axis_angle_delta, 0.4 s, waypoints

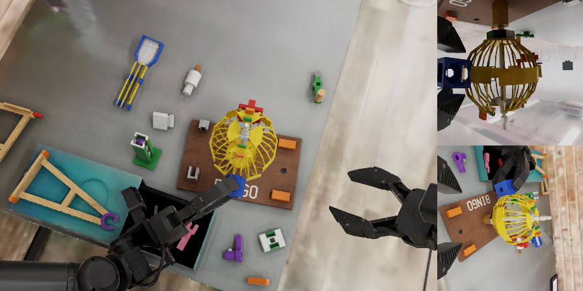R 351 -189 180, 44 69 -57, 84 -54 -1, 72. L 379 11 132, 52 -85 6, -7 2 100, 61. Camera 154 42 1013, 33 0 -94, -1 -100 0

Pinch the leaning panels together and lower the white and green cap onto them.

right position: 0.0 0.0 0.0; gripper: 7.2
left position: -6.6 10.8 -0.7; rotation: -0.04 -1.00 -0.01 0.5; gripper: 6.2
